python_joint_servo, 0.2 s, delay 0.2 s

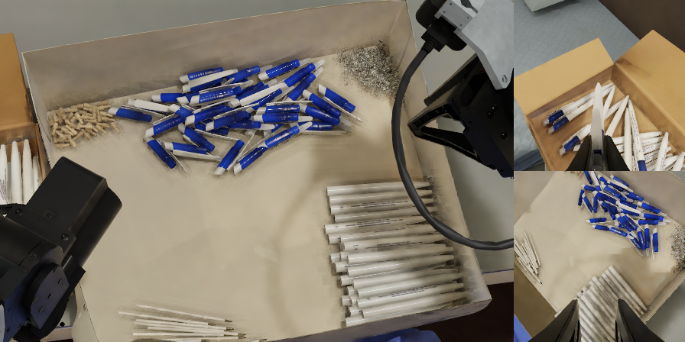R joints 5 87 81 -62 -32 -27, 327 -211 224, 27 55 -79, 66 -70 -27, 25. L joints -40 106 77 -71 -60 -103, 331 244 157, 49 71 -50, 84 -55 4, 8. Camera 122 -28 856, 29 -6 -96, -20 -98 0
right.servo_j([0.094, 1.516, 1.421, -1.089, -0.556, -0.463])
right.gripper.move(0.025)
left.servo_j([-0.700, 1.853, 1.351, -1.235, -1.040, -1.804])
left.gripper.move(0.008)

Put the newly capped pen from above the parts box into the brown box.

left.servo_j([-0.696, 1.886, 1.350, -1.264, -1.064, -1.806])
left.gripper.move(0.000)
